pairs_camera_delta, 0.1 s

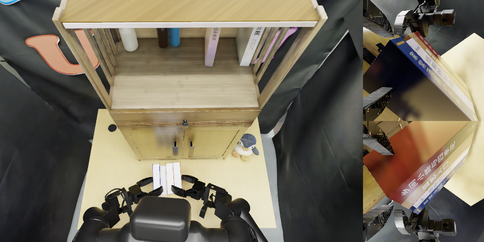R -35 307 1118, -89 -23 40, -44 20 -87, 105. L -109 313 1113, 84 -30 45, -51 -17 84, 105. Camera 1408, 1 -43 -90

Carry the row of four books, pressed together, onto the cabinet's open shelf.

R: position x=-13 y=-3 z=-23 rotation rx=+0.1 ry=-3.7 rz=+1.2 | L: position x=+22 y=-8 z=-21 rotation rx=+0.8 ry=+5.0 rz=+1.0
